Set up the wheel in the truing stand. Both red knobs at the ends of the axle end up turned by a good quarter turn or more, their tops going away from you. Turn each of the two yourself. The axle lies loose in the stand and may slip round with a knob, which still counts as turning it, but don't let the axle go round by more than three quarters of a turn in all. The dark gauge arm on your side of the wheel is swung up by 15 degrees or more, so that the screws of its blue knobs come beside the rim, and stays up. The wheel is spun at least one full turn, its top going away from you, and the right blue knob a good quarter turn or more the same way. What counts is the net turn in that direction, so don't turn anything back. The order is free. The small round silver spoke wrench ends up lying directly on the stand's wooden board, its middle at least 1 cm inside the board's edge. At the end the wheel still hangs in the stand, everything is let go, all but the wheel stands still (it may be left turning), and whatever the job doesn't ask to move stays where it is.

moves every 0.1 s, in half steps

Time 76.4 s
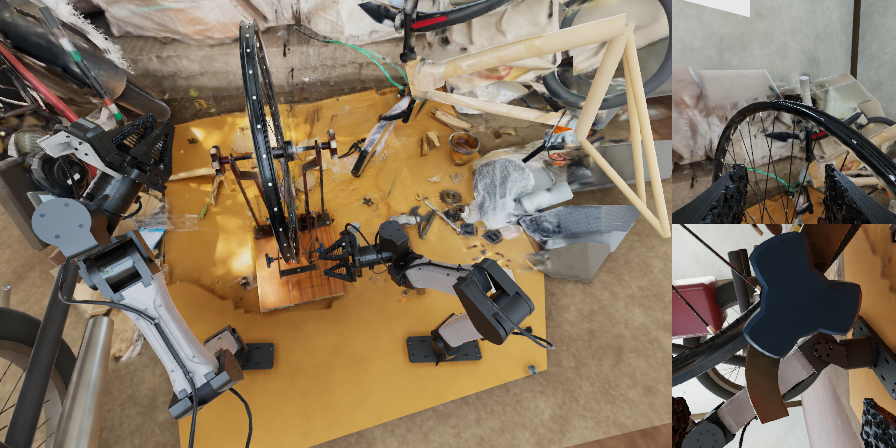C558 R485698335402506483508599490085 L431587344545466582588503453039

R548532522506524489500 L498492504
R563526524512534487500 L498492504
R569522525516540486500 L498492502
R560524520514534486500 L498492504
R548522516512528487500 L498492504
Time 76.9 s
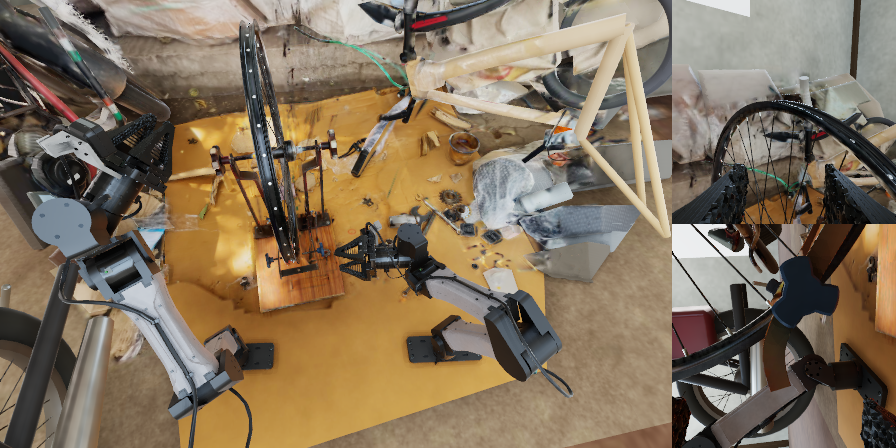C558 R495695337401510502510599498085 L431587344545466582588503452039

R540524515509522491500 L500492502
R537524513509518493500 L498492504
R533518510509516495500 L498492504
R527514508509512495500 L498492504
R521516507508510497500 L496492503
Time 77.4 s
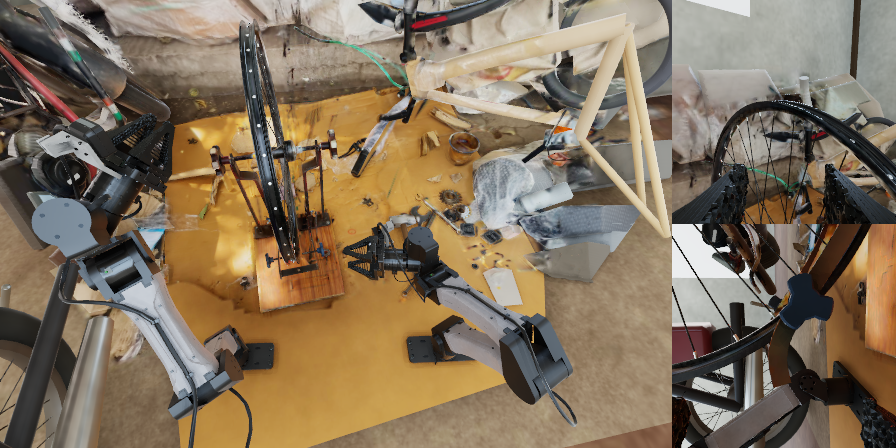C558 R501694338401511512512599502085 L431587344545466582588503452039

R512516504506504497500 L496492503
R506516501506500499500 L496492503
R502512498506496501500 L498492504
R501508496508494501500 L498492504
R501508496508494501500 L498492504
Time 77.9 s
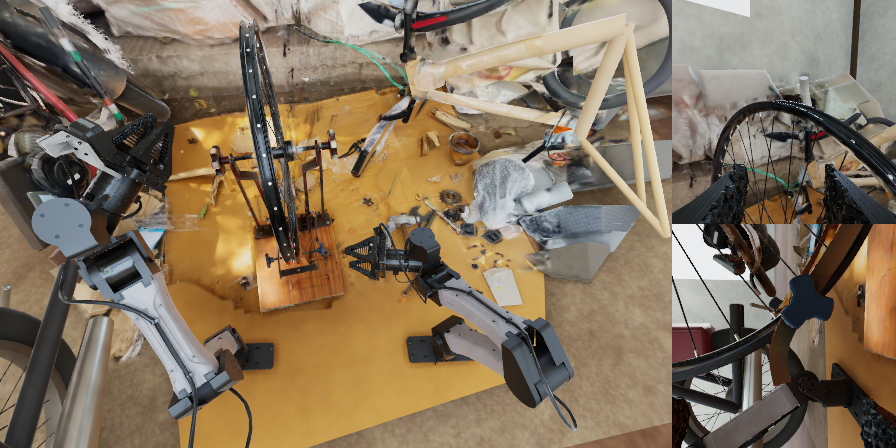C558 R501694338401511512512599503085 L430587345545466582588503452039

R500508498508496501500 L496492503
R500508498506496501500 L498492502
R500508498506496501500 L498492502
R500508498506496501500 L498492502
R500508498506496501500 L496492501
R500508498506496501500 L498492502
R500508498506496501500 L498492502
R500508498504496501500 L498492502
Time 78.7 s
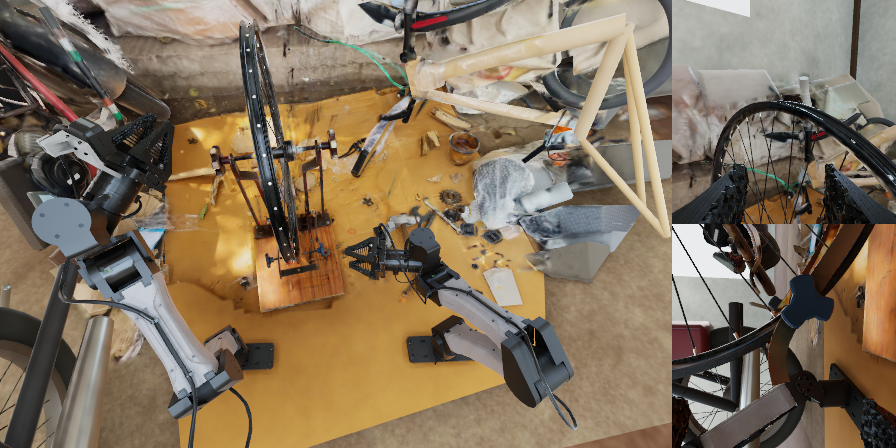C558 R501694338401511512512599505085 L430587345545466582588502452039

R500506498 L496492501
L498492502
L498492502
L498494502
L498494502
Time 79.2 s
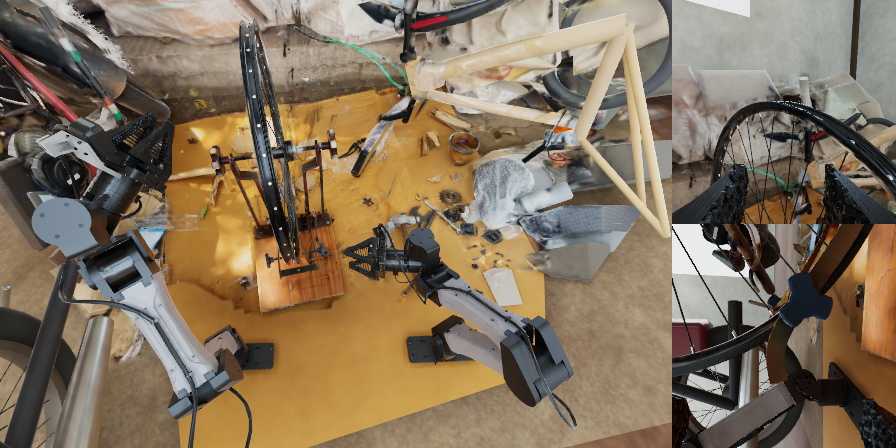C558 R501694338401511511512599506085 L430587345546466582588502452039

L498494502
L498494502
L498494502
L498494502
L498494502
